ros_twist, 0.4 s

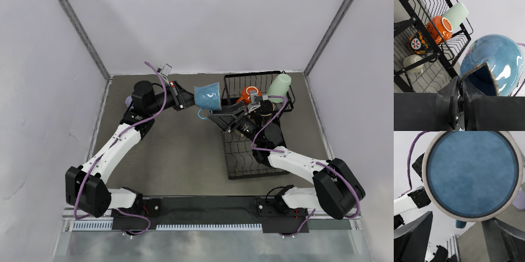R 259 -17 335, 47 78 42, 76 -11 -64, 64. L 319 35 341, 48 -88 -6, -49 -32 81, 4. Camera -154 20 962, 48 3 -88, 0 -100 -3

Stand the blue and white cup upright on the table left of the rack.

right_twist: {linear: {x: 0.002, y: -0.002, z: 0.001}, angular: {x: 0.01, y: -0.01, z: -0.01}}
right_gripper: {position: 0.085}
left_twist: {linear: {x: -0.001, y: -0.001, z: 0.000}, angular: {x: 0.01, y: 0.00, z: 0.01}}
left_gripper: {position: 0.000}
